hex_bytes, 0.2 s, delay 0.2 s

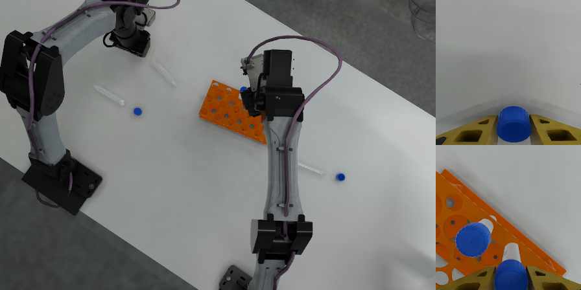R 100 859 200, -11 96 27, 94 2 33, 20. L -230 956 361, -1 100 -2, 93 0 -37, 21. Camera 971, 0 100 9, 100 0 0

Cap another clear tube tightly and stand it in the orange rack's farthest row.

7F07FC8257FC8007F7E9B80D80977A8028097FBE30
